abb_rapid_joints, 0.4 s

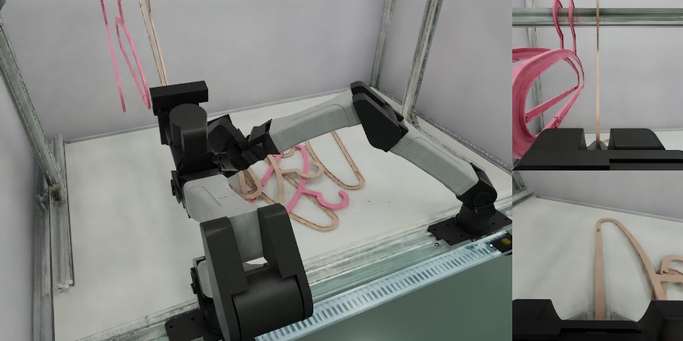R joints 59 148 121 -13 39 25, 410 182 12, 85 17 -50, 22 -97 5, 41. L joints -2 41 19 35 1 0, 316 286 260, 97 -7 24, -7 -100 0, 3. Camera -414 422 629, 75 -33 -58, -41 -91 0
T_ROB_R: MoveAbsJ [58.5,148.3,120.8,-12.8,39.2,24.9], vmax, fine, tool0;
T_ROB_R: g_MoveTo 40.5;
T_ROB_L: MoveAbsJ [-2.5,40.7,19.4,35.1,1.3,-0.4], vmax, fine, tool0;
T_ROB_L: g_MoveTo 3.0;

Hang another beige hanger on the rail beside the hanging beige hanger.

T_ROB_R: g_MoveTo 42.5;
T_ROB_L: MoveAbsJ [-2.3,40.7,19.9,37.3,1.5,-0.4], vmax, fine, tool0;
T_ROB_L: g_MoveTo 0.0;
